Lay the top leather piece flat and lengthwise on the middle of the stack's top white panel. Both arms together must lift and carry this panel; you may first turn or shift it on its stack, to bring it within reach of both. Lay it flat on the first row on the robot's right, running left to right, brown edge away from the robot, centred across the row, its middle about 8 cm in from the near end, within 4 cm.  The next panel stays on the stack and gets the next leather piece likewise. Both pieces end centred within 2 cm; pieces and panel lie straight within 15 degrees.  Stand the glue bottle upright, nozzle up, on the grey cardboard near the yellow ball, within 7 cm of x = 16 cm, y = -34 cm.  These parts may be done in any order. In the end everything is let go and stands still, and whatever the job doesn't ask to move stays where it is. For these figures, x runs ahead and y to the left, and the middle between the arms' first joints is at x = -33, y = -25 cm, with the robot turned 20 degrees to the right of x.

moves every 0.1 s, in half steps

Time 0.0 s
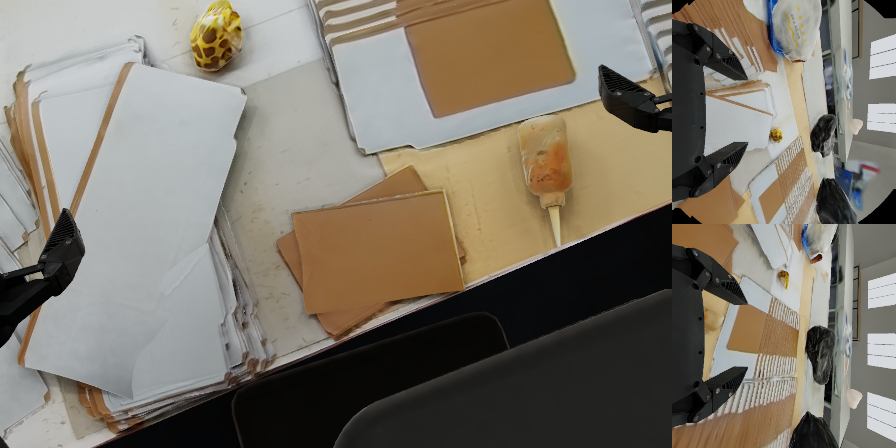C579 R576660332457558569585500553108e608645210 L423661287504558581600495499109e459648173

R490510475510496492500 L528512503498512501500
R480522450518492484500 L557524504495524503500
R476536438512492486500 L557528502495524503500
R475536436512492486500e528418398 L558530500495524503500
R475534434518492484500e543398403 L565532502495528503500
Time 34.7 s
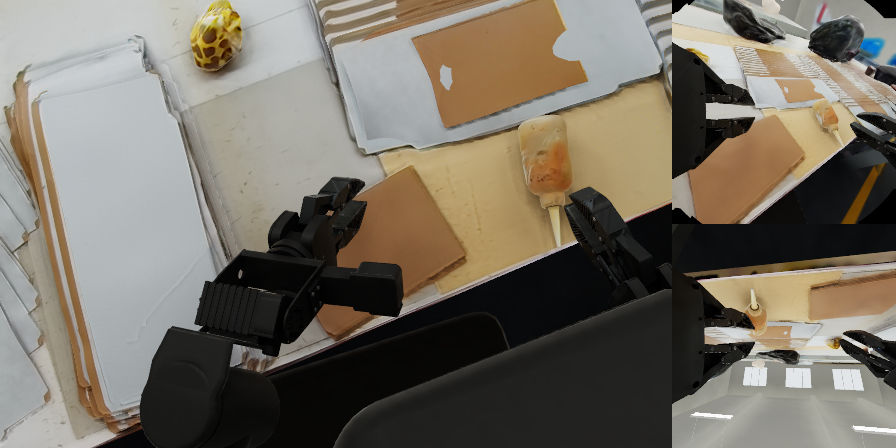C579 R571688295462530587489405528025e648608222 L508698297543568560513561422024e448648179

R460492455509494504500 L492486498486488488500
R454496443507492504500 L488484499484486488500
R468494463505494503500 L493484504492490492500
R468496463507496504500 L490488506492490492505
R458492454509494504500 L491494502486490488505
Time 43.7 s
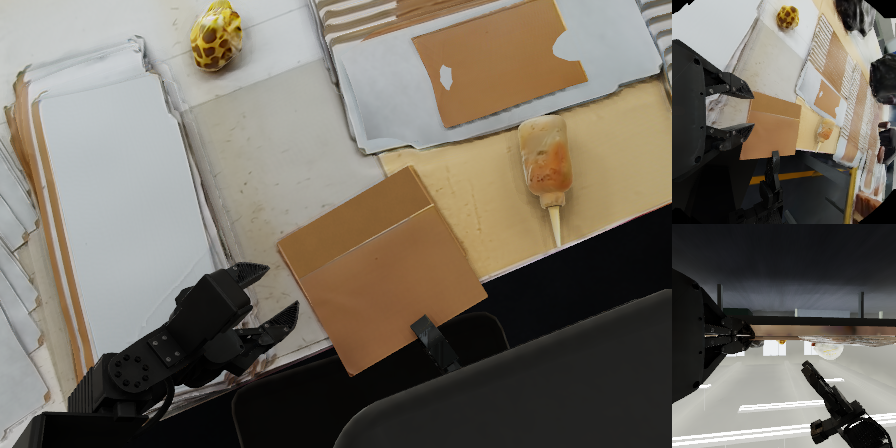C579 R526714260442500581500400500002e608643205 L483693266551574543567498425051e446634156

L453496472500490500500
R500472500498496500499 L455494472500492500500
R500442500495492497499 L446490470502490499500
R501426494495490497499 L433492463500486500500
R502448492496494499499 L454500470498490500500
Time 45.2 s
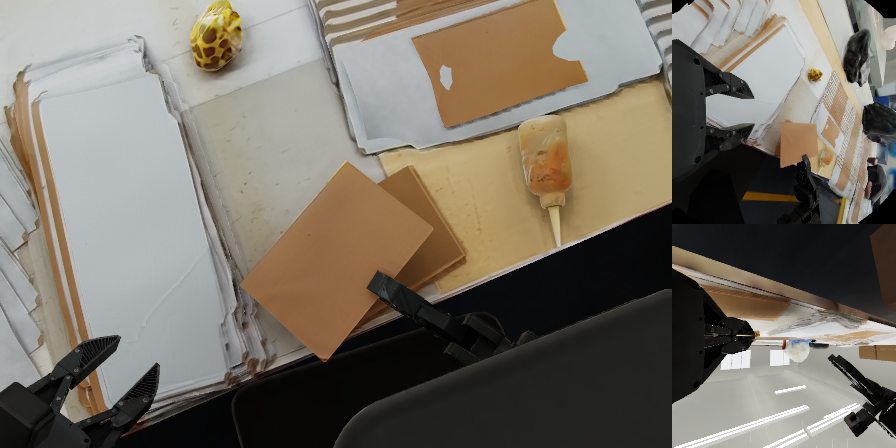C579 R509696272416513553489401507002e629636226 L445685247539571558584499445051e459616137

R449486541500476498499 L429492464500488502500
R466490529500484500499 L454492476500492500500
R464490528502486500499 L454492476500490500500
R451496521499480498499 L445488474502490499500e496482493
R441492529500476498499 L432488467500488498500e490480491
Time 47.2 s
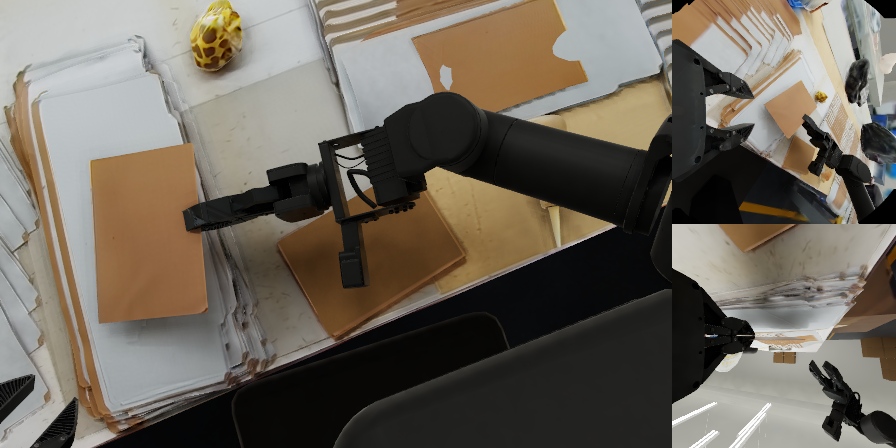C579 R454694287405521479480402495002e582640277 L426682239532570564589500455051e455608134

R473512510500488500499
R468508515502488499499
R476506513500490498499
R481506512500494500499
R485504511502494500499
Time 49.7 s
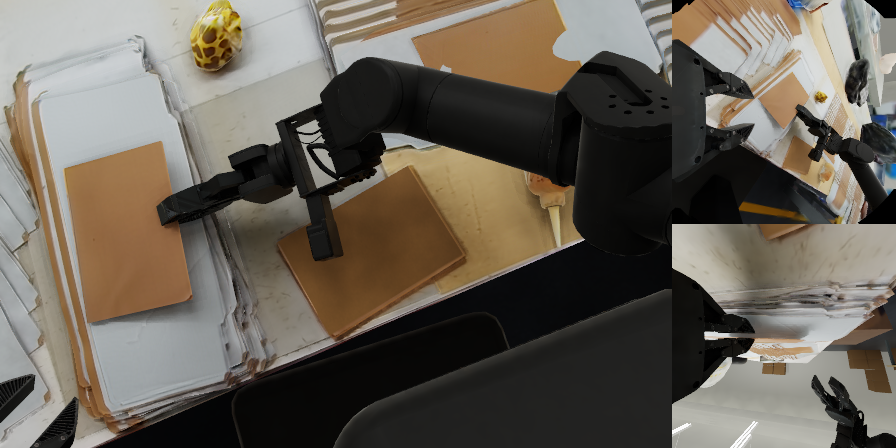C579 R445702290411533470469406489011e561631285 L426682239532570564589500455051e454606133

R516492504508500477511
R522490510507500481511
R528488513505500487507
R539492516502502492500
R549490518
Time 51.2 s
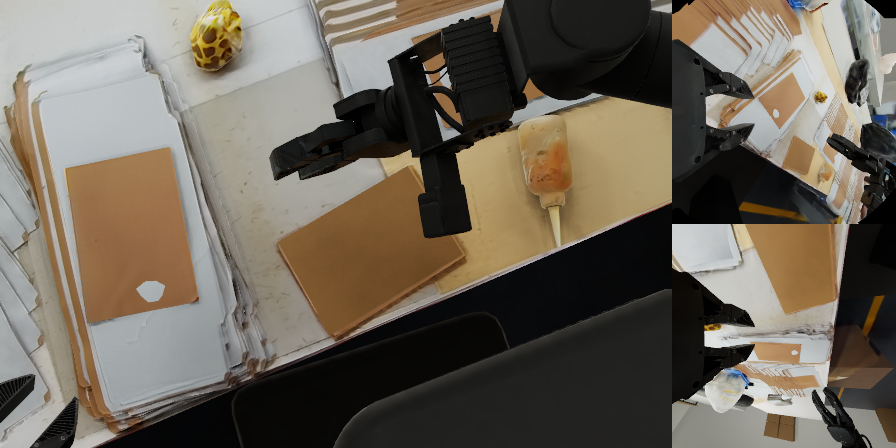C579 R487679300432573488430432480038e611617290 L426682239532570564589500455051e454606133

R576490500508506484510
R550494498504504491500
R550496496502504490513
R565496496504506484512
R577494497506506483510
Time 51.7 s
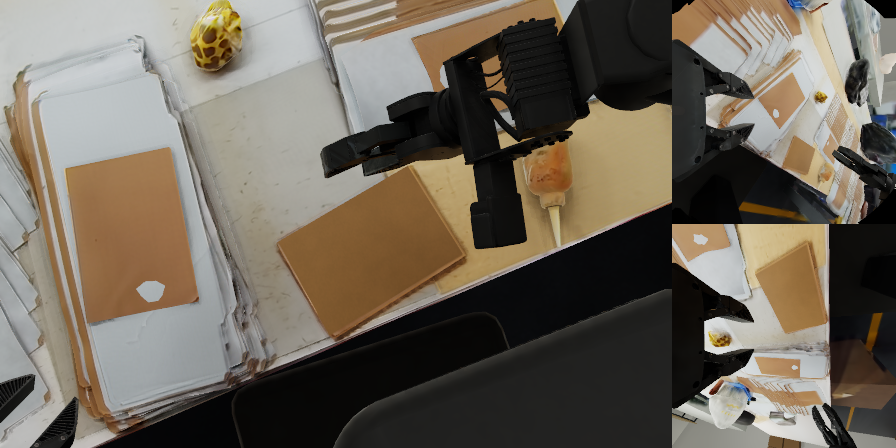C579 R503677300441581495421442480054e622611286 L426682239532570564589500455051e454606133

R550494496504504491500
R550496496504504491513
R565496496506506485512
R577494497506506483510
R549496496502504490500
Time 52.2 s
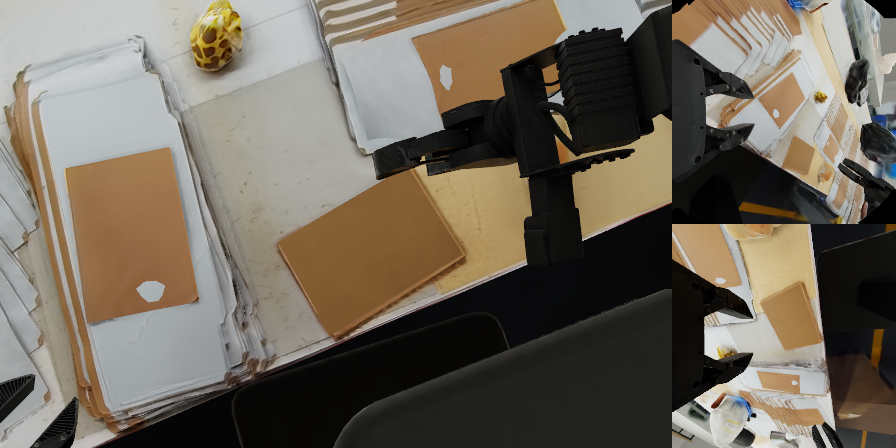C579 R517675299450587502415451481067e632604280 L426682239532570564589500455051e454606133

R550496496503504488513
R565496496506506485512
R577494497506506485510
R552496497503504488500
R552496497503504488513
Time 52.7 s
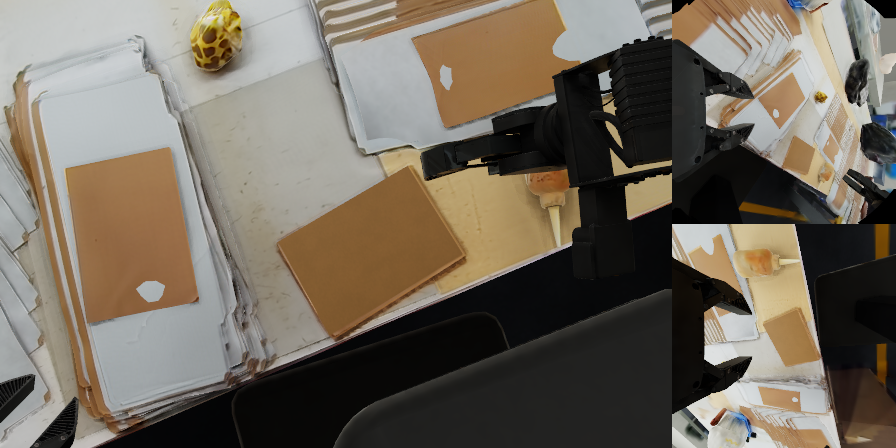C579 R531674299459591507410461482080e638597275 L426682239532570564589500455051e454606133

R563494495505504487512
R577494497506506483510
R552496499505506489500
R552500499505506489512
R567504496506506485511
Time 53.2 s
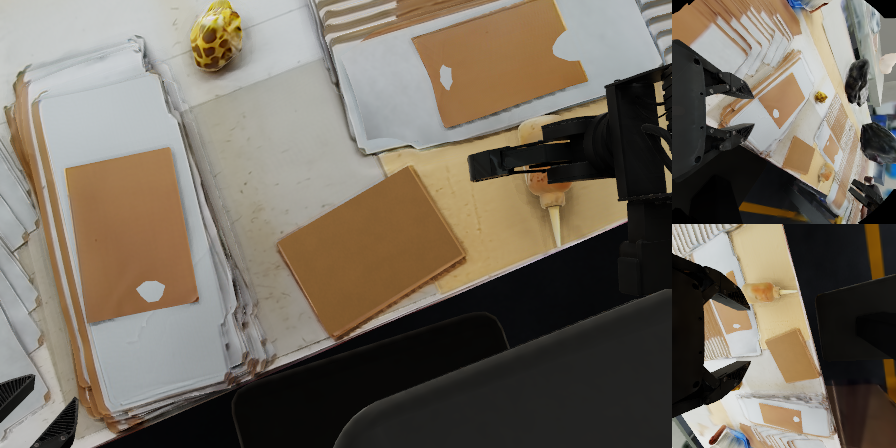C579 R547673299471595514405473484096e645588268 L426682239532570564589500455051e454606133

R579504497507506481509
R552502497503504486500
R545520501503506486507
R553536503506506483506
R560544499504506483505
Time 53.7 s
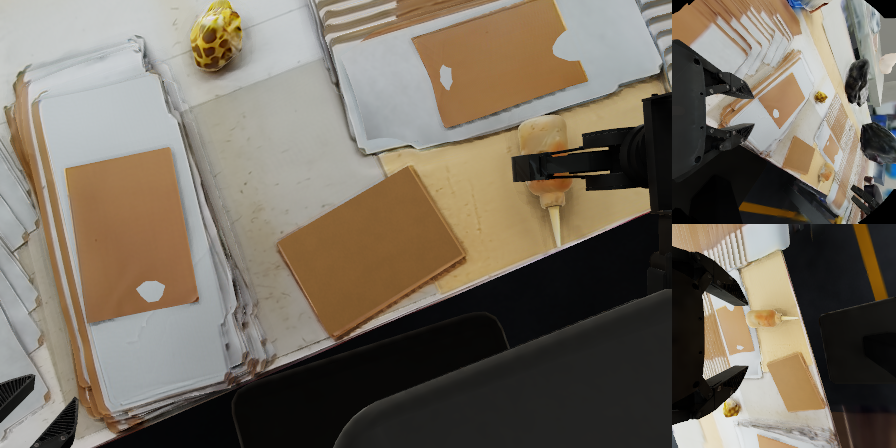C579 R561677300485596521402487487106e648584263 L426682239532570564589500455051e454606133

R541532494501506488500
R530532497500506490500
R523536500502504490500
R519536497500502492500
R516532494500502494500
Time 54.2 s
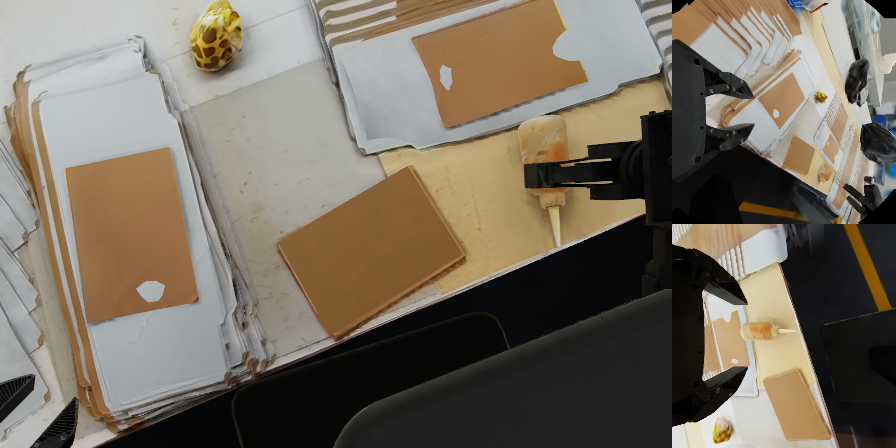C579 R567684301493597525401496490108e647586263 L426682239532570564589500455051e454606133

R515526498501502494500
R512522495
R509518496499502496500
R507514498
R507514496499502498500
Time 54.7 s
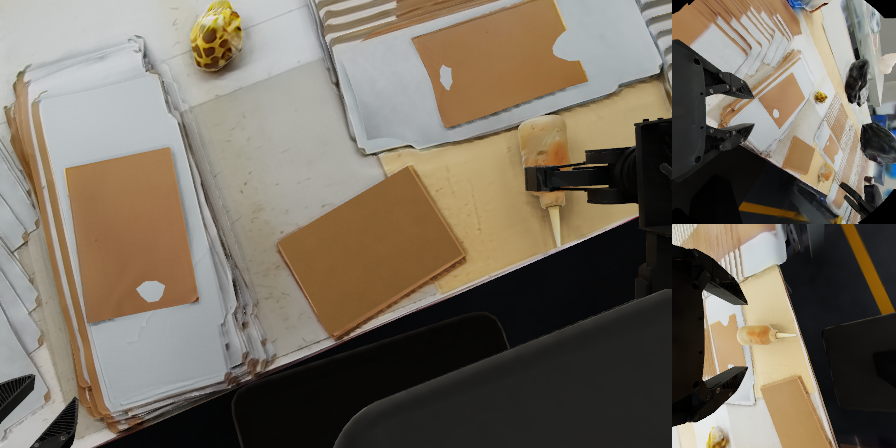C579 R569688302496596526400499491108e647588264 L426682239532570564589500455051e454606133

R509514498499502496500
R509516496
R505510497
R503506495
R501504496
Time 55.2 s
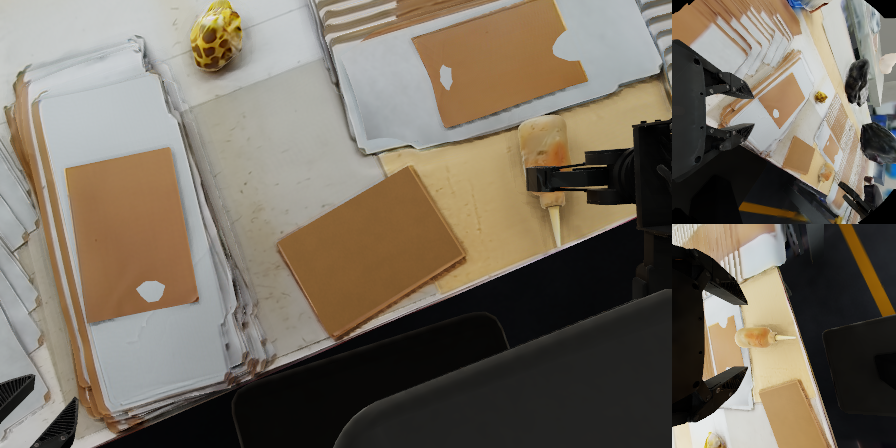C579 R570690302498596526400500492108e647589264 L426682239532570564589500455051e454606133

R501504496
R503504497
R503504495
R501502496
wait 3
R501528513
R500556525
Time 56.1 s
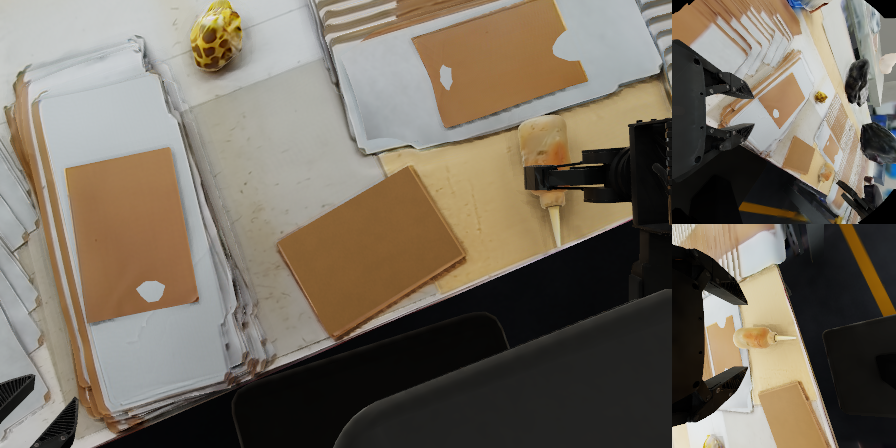C579 R570693303498596526400500492108e646591265 L426682239532570564589500455051e454606133

R499558520
R498558518500498500500
R499564522
R500550515
R500546510
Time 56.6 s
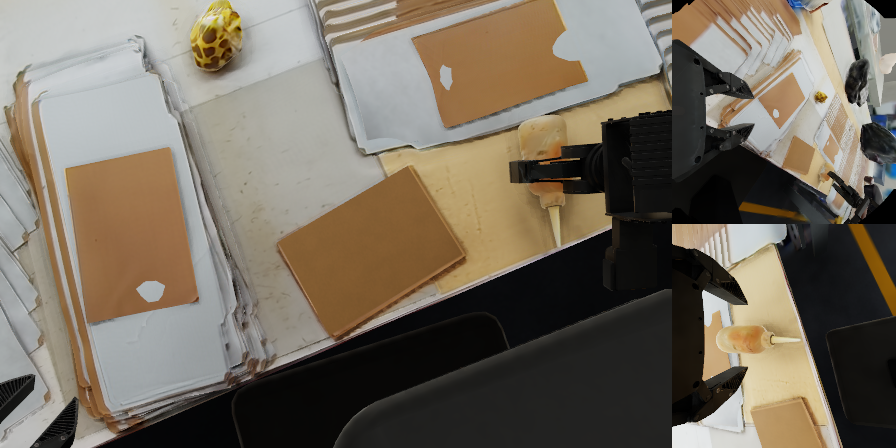C579 R570707309498596527400500491108e642599268 L426682239532570564589500455051e454606133

R497550512
R499536506498500500460
R500512500498500500460
R500502500500500500460
R500500502500498500460
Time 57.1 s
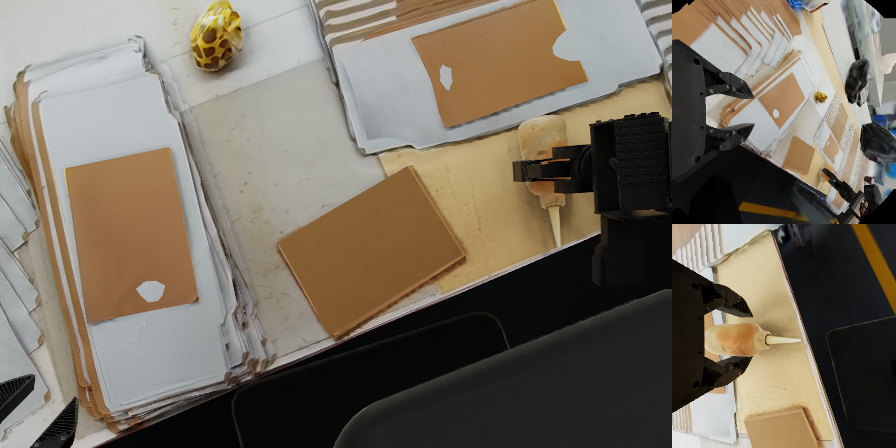C579 R570713310498597526400501491067e640603270 L426682239532570564589500455051e454606133

R500500500500498500460
R500500502500500502460
R500500502502500500460
R500500502502500500460
R500500500500500500460
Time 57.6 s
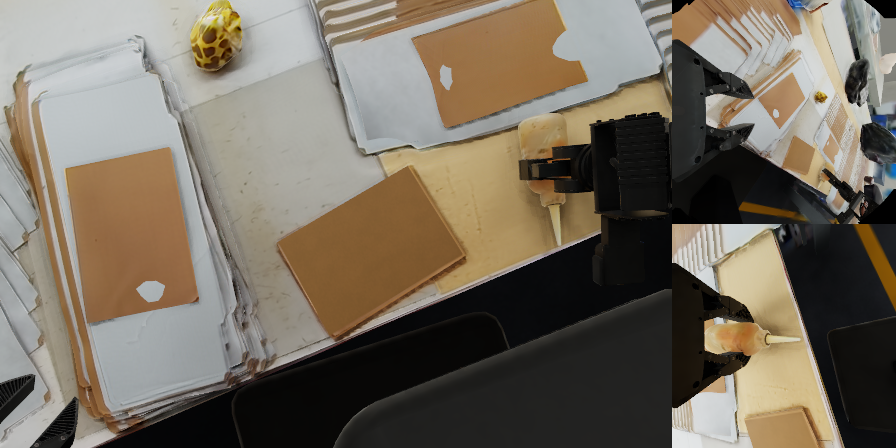C579 R570712310498596527400500491052e640603270 L426682239532570564589500455051e454606133

R500500498498500500460
hold
hold
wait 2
R500470498491510510490
R499438498483520518490
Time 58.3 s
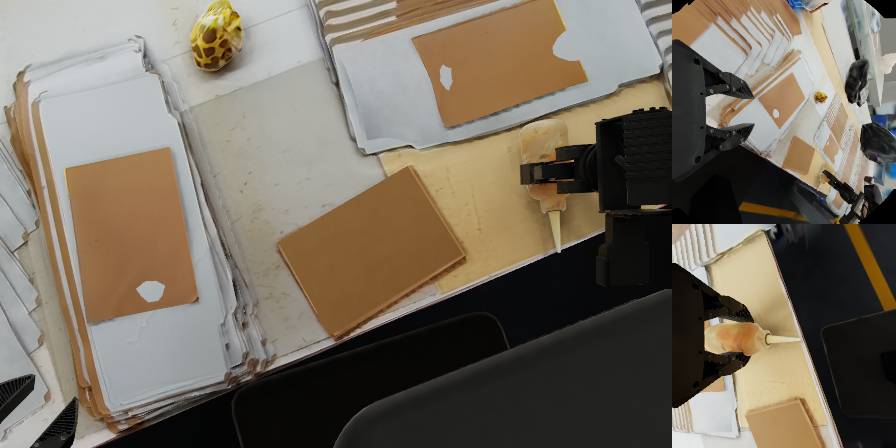C579 R570711307496598521400497493052e641601269 L426682239532570564589500455051e454606133

R493422519484524521490
R483424527486522523490
R469434532486522523490
R462444538484524521490
R447452540484524521490
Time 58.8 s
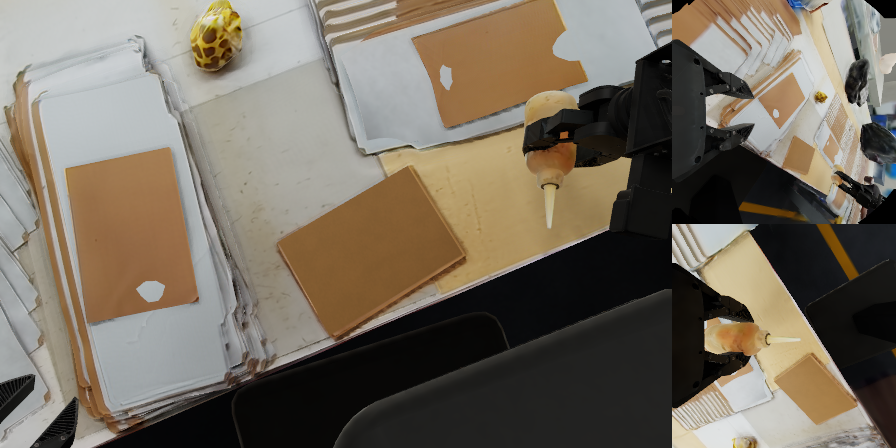C579 R564695310480598506404479517052e644593268 L426682239532570564589500455051e454606133

R442456543484522521490
R461472532492514515490
R460476529492514515490
R442474525485520519490
R429472530484524523490
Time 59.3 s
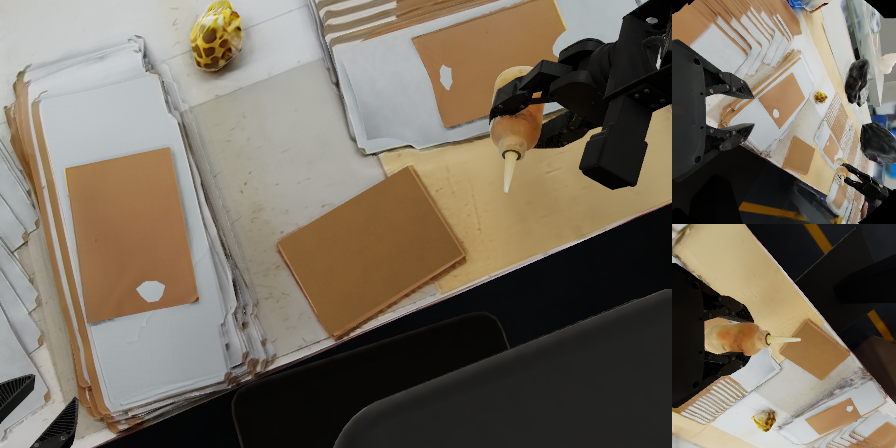C579 R550688316463593496414467539052e640598273 L426682239532570564589500455051e454606133

R428478525482524522490
R425484520482524522490
R423486518482524522490
R454492511490514514490
R454496509490514514490e485532500
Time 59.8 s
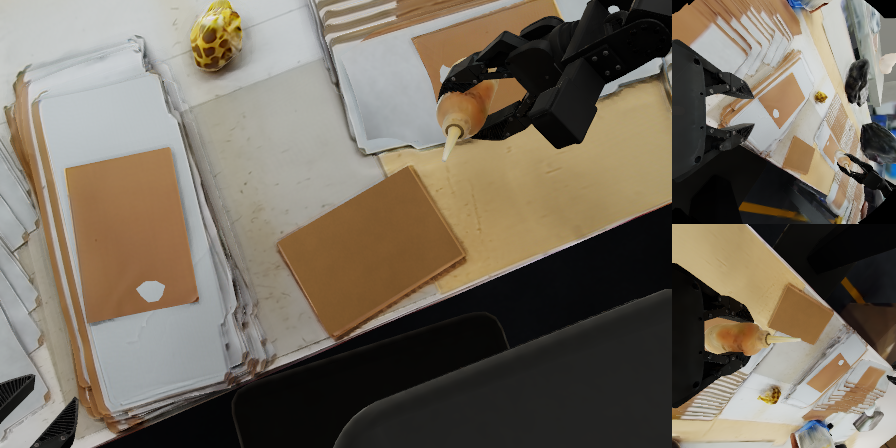C579 R534685320447585491428461558052e635605276 L426682239532570564589500455051e454606133

R437494511485520519490e479540501
R451494504488514516490
R453496507488514514490
R437496511485520519490
R449496506490514514490
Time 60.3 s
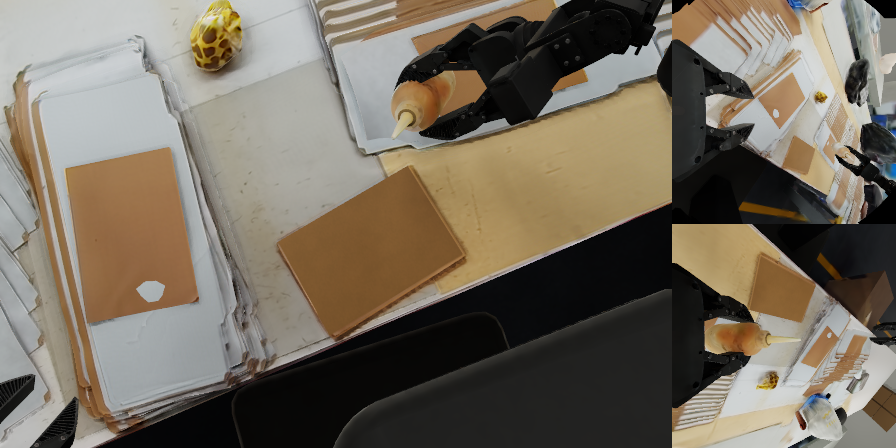C579 R520685320435575490444461573052e630613277 L426682239532570564589500455051e454606133

R453498505488514514490
R437494511485520519490
R451494506488514514490
R451496504488514514490
R437494511485520519490
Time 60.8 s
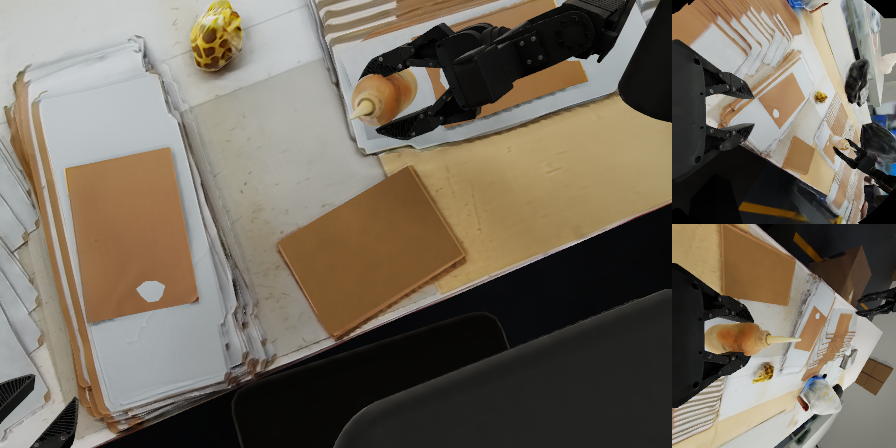C579 R507684321424564491460464584052e625619277 L426682239532570564589500455051e454606133

R451496504488514514490
R453496505488514514490
R437494513485522519490
R451496504488514514490e472536489
R453498505488514514490e471538484
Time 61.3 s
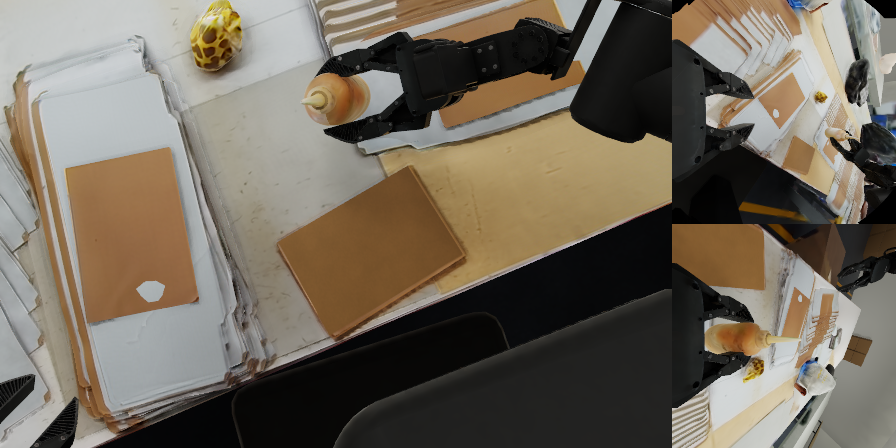C579 R494684322416553495476470592052e617627276 L426682239532570564589500455051e454606133

R439496514483522518490
R452498502488514516490
R455502505488514516490
R446508517483522518490
R436520515480524522490
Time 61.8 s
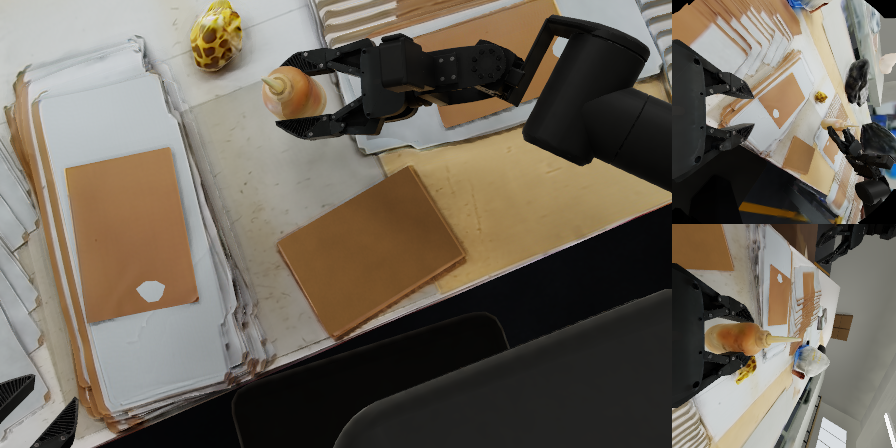C579 R480685324408539503495482598052e608636272 L426682239532570564589500455051e454606133

R442530516480524522490
R468522513488514514490
R476522513489512512490
R478526521489514512490
R478532515489514512490
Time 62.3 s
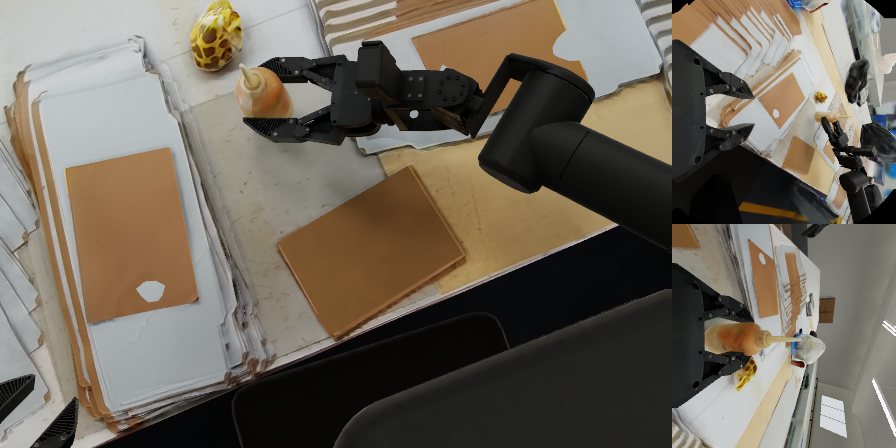C579 R472693327405528511510494599052e596643268 L426682239532570564589500455051e454606133

R482522514491512510490
R491518512494508507490
R495516511497506503490
R496514507
R496510507
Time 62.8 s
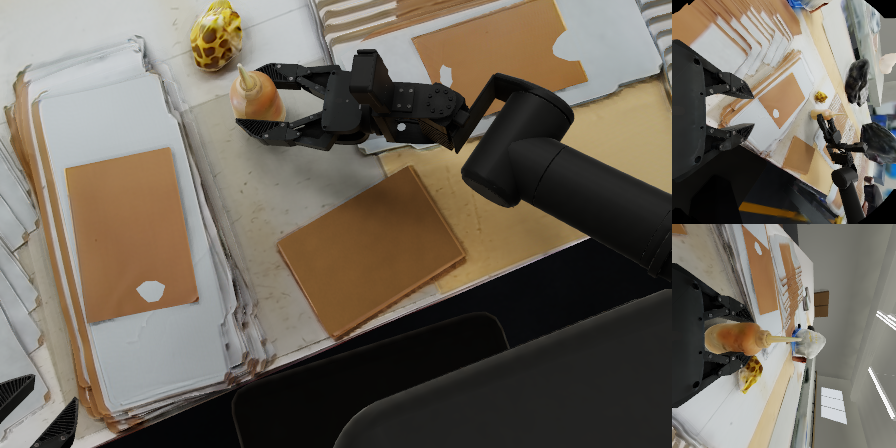C579 R469698328404525515515499599052e590646266 L426682239532570564589500455051e454606133

R496508507499502504490
R496506507
R496506507
R498506510500504502490
R500506508
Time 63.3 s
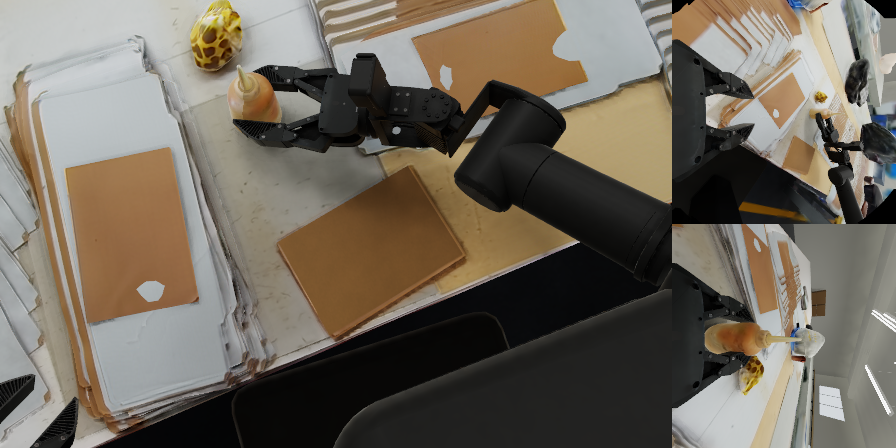C579 R468699329404523516516500599052e586647266 L426682239532570564589500455051e454606133

R502504507
R505504505
R505504505
R503504505
R503504505
R503504505
R503504503
R503504503
R502502500
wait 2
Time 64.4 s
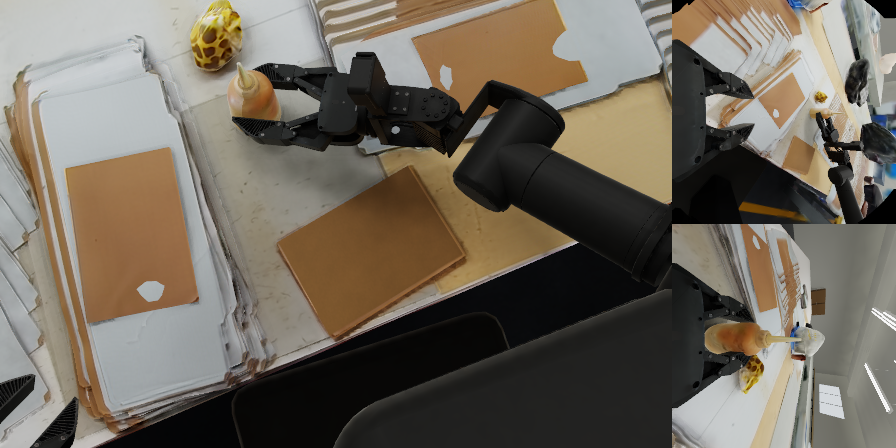C579 R468699329404523517517500599052e586647266 L426682239532570564589500455051e454606133

hold
hold
R502502500500500500540
R500502500500500500540
R500500500500500500535
R494492499501498502518
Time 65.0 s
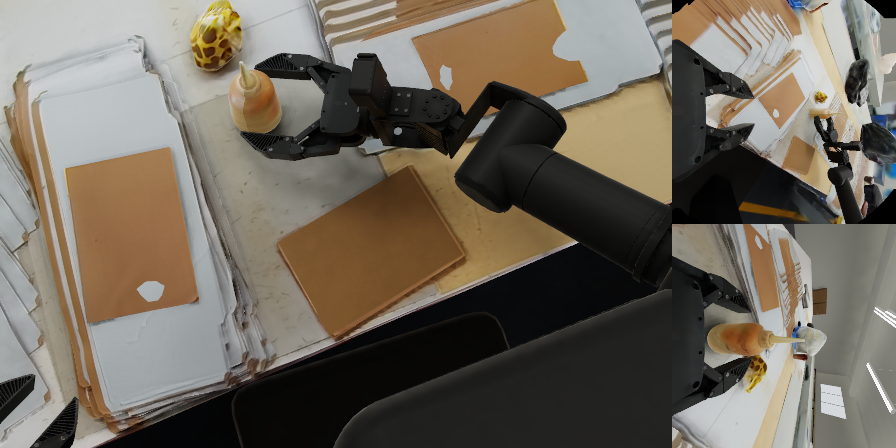C579 R469701329404524517517500599088e586647266 L426682239532570564589500455051e454606133

R496492499500498502505
R496494499
R496494501
hold
R528492495
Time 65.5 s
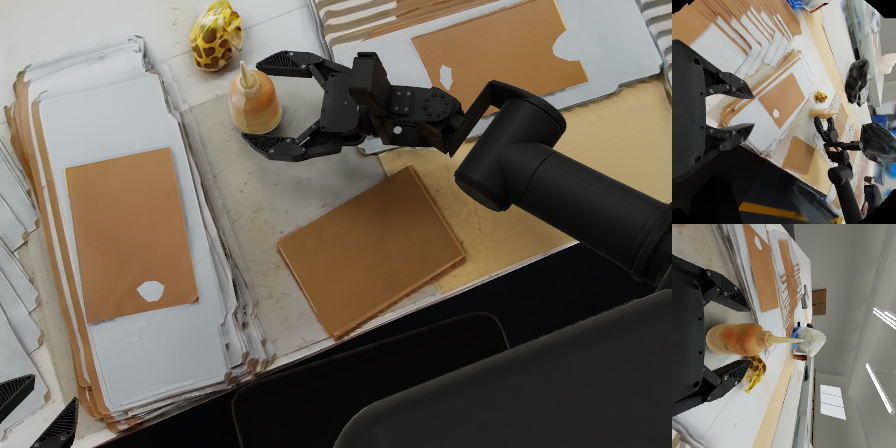C579 R469700329404523516516500599090e587646266 L426682239532570564589500455051e454606133

R556484489
R549494494
R548492491
R550480488
R553486493
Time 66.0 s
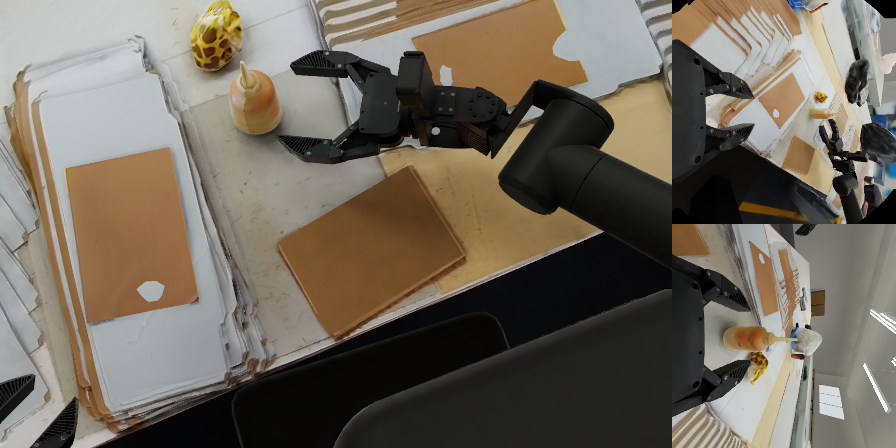C579 R480696327404523516516500599090e599645264 L426682239532570564589500455051e454606133

R552464490
R561438488
R543456494
R516488496
R501504496
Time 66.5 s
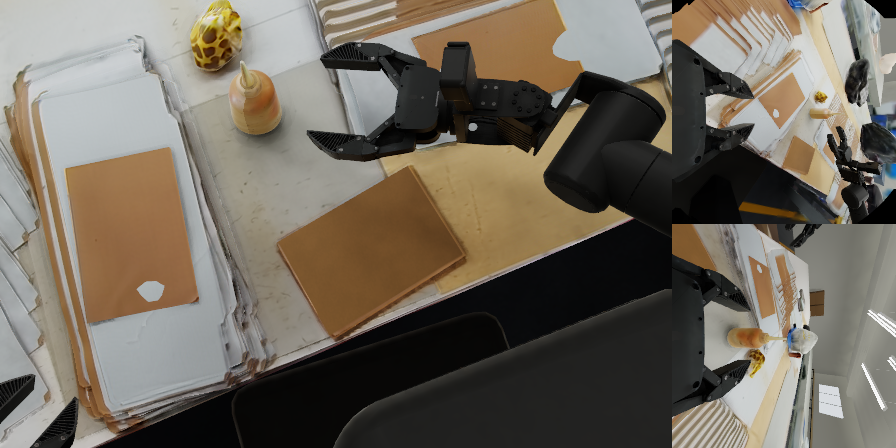C579 R490687326404523516516500599090e612640262 L426682239532570564589500455051e454606133

R502504499
R502504499
hold
hold
hold
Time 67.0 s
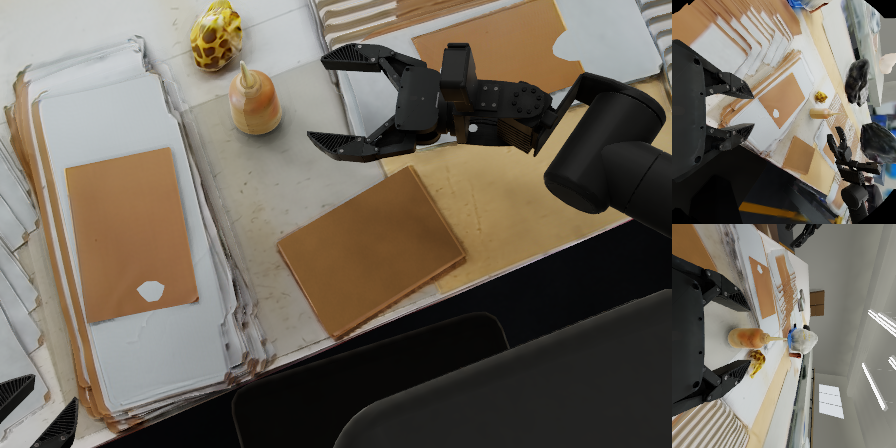C579 R490687325404523516516500599090e612640262 L426682239532570564589500455051e454606133

hold
hold
hold
hold
hold
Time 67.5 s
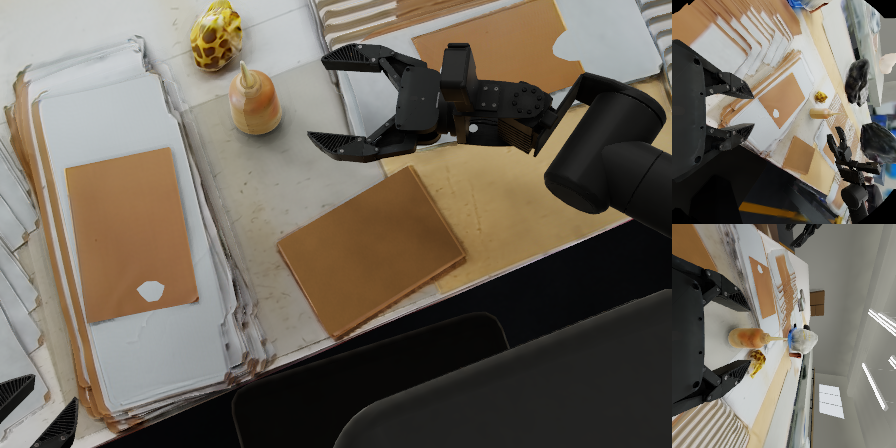C579 R490687325404523516516500599090e612640262 L426682239532570564589500455051e454606133

hold
hold
hold
hold
hold
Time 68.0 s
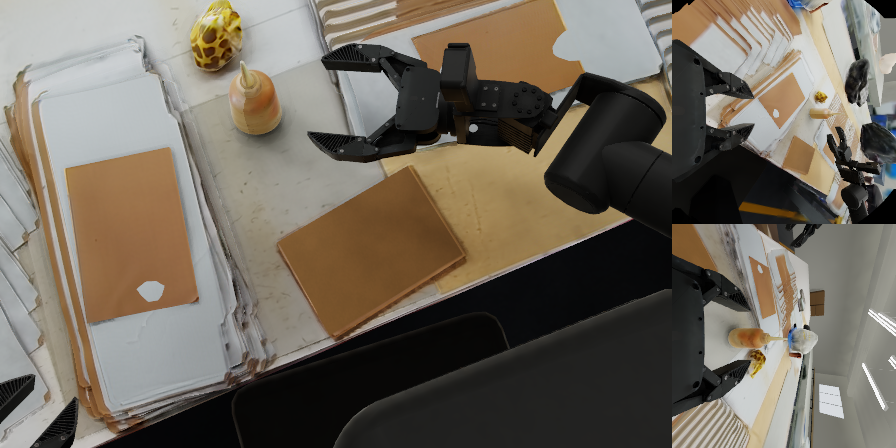C579 R490687325404523516516500599090e612640262 L426682239532570564589500455051e454606133

done
